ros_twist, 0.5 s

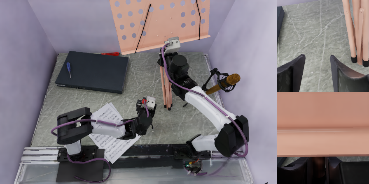R 413 -144 360, 99 15 2, 15 -98 11, 19. L 233 -69 167, 96 -25 -10, -26 -97 -3, 44. Camera -178 7 959, 51 -3 -86, -2 -100 2

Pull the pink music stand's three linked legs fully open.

right_twist: {linear: {x: -0.001, y: -0.024, z: 0.094}, angular: {x: 0.13, y: -0.46, z: -0.23}}
right_gripper: {position: 0.000}
left_twist: {linear: {x: 0.000, y: 0.000, z: 0.000}, angular: {x: 0.00, y: 0.00, z: 0.00}}
left_gripper: {position: 0.045}
